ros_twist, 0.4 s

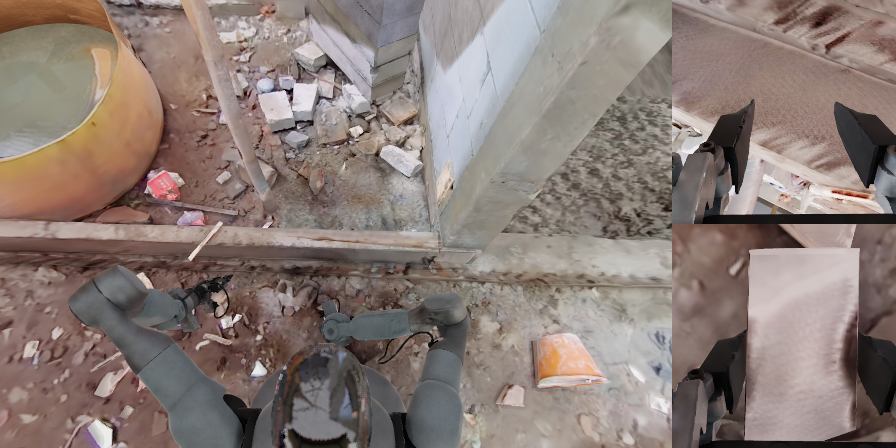R 320 -4 114, 20 6 -98, 37 -93 2, 58. L 451 400 292, 63 -31 -72, -2 91 -41, 50. Camera 70 -11 1577, 43 0 -90, 3 -100 1

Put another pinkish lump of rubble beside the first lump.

right_twist: {linear: {x: -0.032, y: 0.026, z: -0.051}, angular: {x: 0.02, y: 0.08, z: -0.17}}
right_gripper: {position: 0.018}
left_twist: {linear: {x: 0.022, y: 0.137, z: 0.043}, angular: {x: 0.31, y: -0.12, z: -0.45}}
left_gripper: {position: 0.049}
